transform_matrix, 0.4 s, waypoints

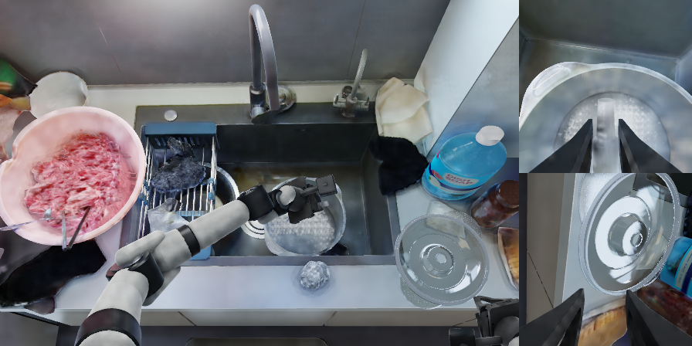R 194 -455 323, 56 13 -82, 79 19 58, 33. L 463 -158 167, 13 -63 -76, -98 -19 -1, 20. Camera 46 -44 1287, 41 3 -91, 2 -100 -2
right matrix: -0.230 0.793 0.564 0.194 0.973 0.190 0.130 -0.455 -0.004 0.579 -0.815 0.323; gripper: 0.033
left matrix: 0.138 -0.982 0.133 0.463 -0.751 -0.191 -0.632 -0.158 0.646 -0.013 -0.763 0.167; gripper: 0.020

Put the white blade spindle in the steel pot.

right gripper: 0.034
left matrix: 0.144 -0.983 0.116 0.456 -0.750 -0.185 -0.635 -0.160 0.645 0.005 -0.764 0.094; gripper: 0.000
